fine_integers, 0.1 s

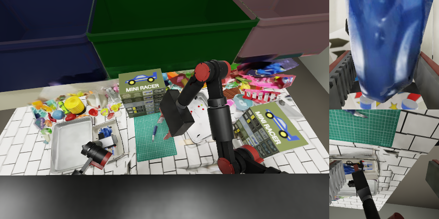R 350 0 262, -13 36 -92, -94 -33 0, 69. L 387 325 1, 40 15 -91, 35 -94 0, 43. Base. Head 0 58. Camera 109 -1 792, 53 -1 -85, -1 -100 0
34978,41,26151,-23476,16635,4660,6900,38657,32509,120,-29447,-5349,-6576,4324,0,0,0,-1,10120

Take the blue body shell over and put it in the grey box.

34988,31,26148,-23470,16654,4653,6974,38653,32509,120,-29438,-5350,-6589,5612,-1,3,4,-2,10091
